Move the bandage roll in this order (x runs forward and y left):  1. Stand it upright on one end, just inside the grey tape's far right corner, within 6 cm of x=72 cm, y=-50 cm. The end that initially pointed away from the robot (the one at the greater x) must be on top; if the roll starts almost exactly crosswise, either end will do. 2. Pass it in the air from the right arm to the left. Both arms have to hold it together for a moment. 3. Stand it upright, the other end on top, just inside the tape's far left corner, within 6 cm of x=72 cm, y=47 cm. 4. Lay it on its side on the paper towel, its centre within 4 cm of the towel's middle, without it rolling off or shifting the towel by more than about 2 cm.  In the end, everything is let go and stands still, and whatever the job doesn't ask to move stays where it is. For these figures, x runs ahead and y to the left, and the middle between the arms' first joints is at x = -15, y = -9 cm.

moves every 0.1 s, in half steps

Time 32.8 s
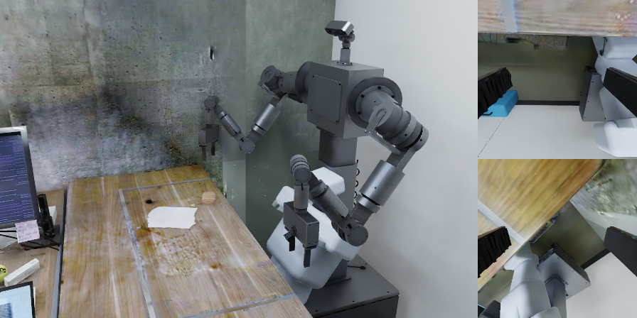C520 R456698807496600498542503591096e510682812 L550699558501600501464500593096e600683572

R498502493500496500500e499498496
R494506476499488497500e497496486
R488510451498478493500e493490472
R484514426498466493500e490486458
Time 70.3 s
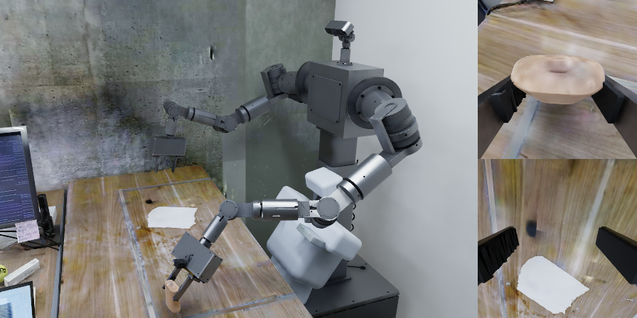C520 R408688728480598497585519549080e485640774 L447701512443571458440499580056e571653557

hold
hold
L500512500498500499506
L502524501
L504526501
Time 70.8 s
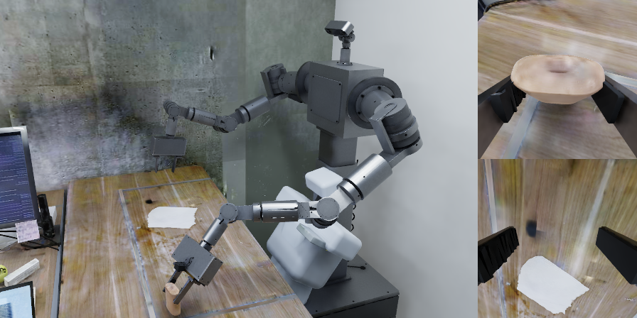C520 R408688728480598497585519549080e485640774 L447703512443570457440500580056e571654557

L502520501
L499516502
L499512502
L502508501
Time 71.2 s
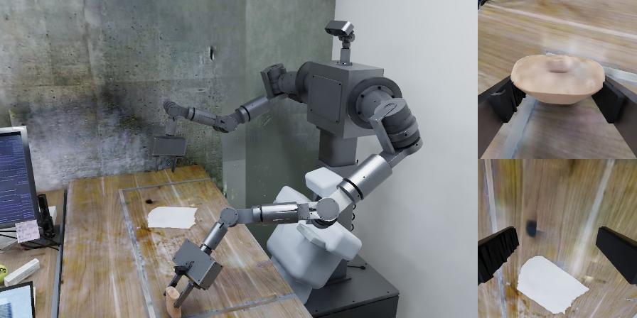C520 R408688728480598497585519549080e485640774 L447707512443570457440500580056e571654558

L500504500500498500540
L500500500500498500540
L500498500500500500516
hold
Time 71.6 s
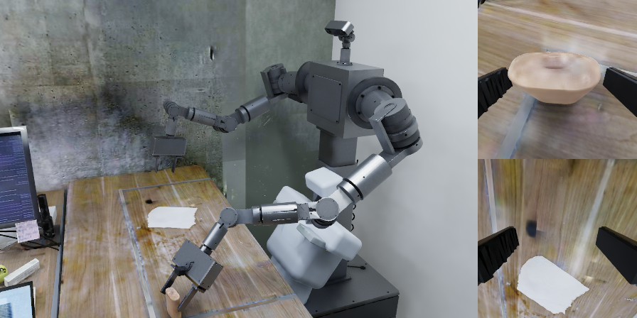C520 R408688728480598497585519549080e485640774 L448708512444570457439500579096e571655559

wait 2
L503490503503500497500
L507478505507500494500
L505472504507500494500
L501484503
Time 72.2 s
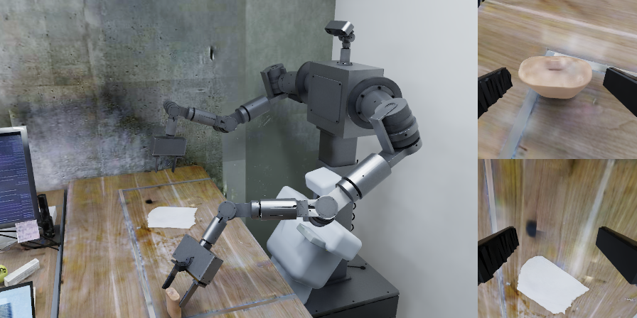C520 R408688728480598497585519549080e485640774 L449704513447574460439499579096e569652558

L501482503502500494500
L507476505505500491500
L504472506507502494500
L503484503
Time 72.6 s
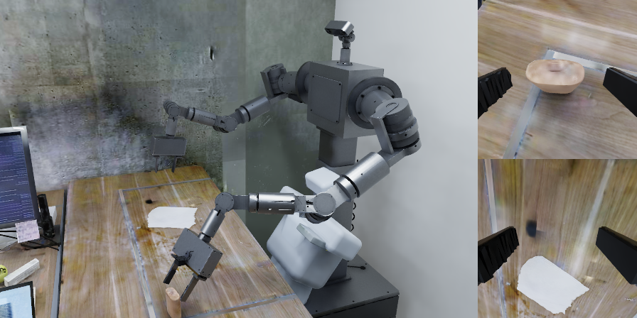C520 R408688728480598497585519549080e485640774 L450700514450578463440500580096e567649557

L503484503503500497500
L507478505505500493500
L505472504505500493500
L501482503
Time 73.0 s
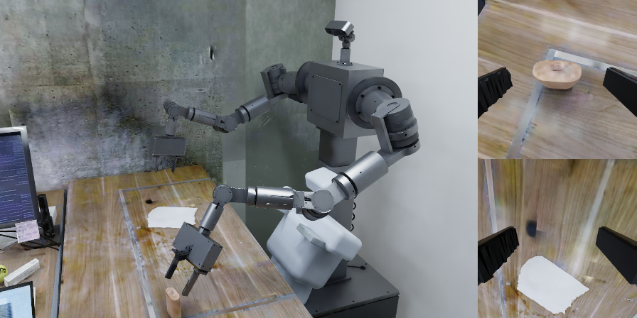C520 R408688728480598497585519549080e485640774 L451695515454581465440500580096e565646557

L497494501
hold
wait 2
L499510497501502498500
L495522496
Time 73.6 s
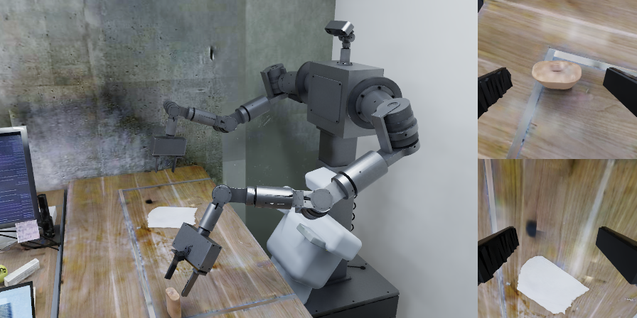C520 R408688728480598497585519549080e485640774 L451697515454582466440500580096e564645557

L493526495502504501500
L495520496
L498520495500502500500
L495522496500504500500
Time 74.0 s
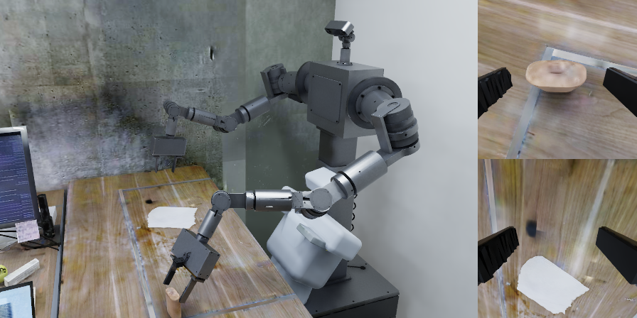C520 R408688728480598497585519549080e485640774 L450701514453582467442499581096e564645558

L497522497
L497520497500502500500
L496512499
L498510499
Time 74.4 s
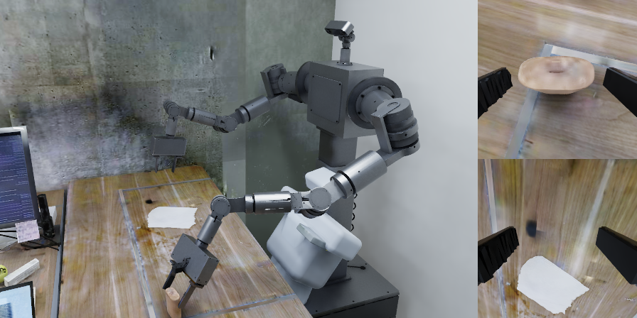C520 R408688728480598497585519549080e485640774 L449705513452582468443499582096e563645559

L497512497
L497510497
L498506499
L500504500501502498460
